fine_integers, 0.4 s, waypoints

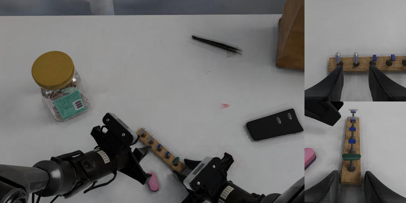R 289 13 14, 57 66 -49, 75 -66 -1, 29. L 331 110 47, 56 -50 -66, -67 -74 0, 31. Camera -15 21 881, 48 7 -87, 5 -100 -5
28910,1310,1372,-21807,-9880,-12766,2917,33074,11046,4669,24472,-9380,11144,3068

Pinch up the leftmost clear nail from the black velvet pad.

28674,-1535,2849,-22038,-9659,-12824,3397,27584,9500,4859,21994,-12921,10087,5380
